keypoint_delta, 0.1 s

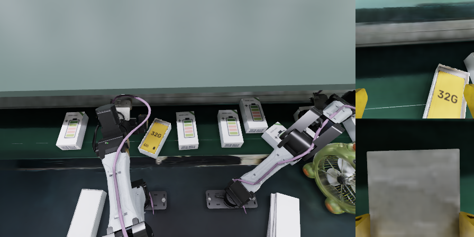R 616 752 477, 22 86 46, 98 -21 -6, 77. L -197 631 408, 3 59 81, 100 -2 -2, 94. Camera 849, -1 84 54, 100 1 0

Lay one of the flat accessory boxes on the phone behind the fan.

R524502511539489501460508504 L500500500505500500496500500
